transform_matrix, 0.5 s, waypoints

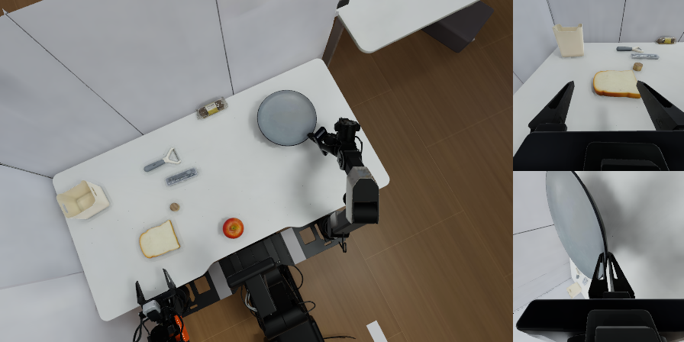R 347 -387 83, 70 30 -65, -60 -25 -76, 6. L 124 331 104, 100 -1 -8, -1 -100 1, 94. Camera 92 -62 1252, 18 -7 -98, -42 -91 -1
right matrix: 0.387 -0.604 0.697 0.347 -0.922 -0.247 0.298 -0.387 -0.008 -0.758 -0.653 0.083; gripper: 0.006
left matrix: 0.079 -0.014 0.997 0.124 0.005 -1.000 -0.014 0.331 0.997 0.006 -0.078 0.104; gripper: 0.094

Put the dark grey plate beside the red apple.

right matrix: 0.806 -0.388 0.448 0.283 -0.592 -0.515 0.620 -0.294 -0.010 -0.764 -0.645 0.082; gripper: 0.000
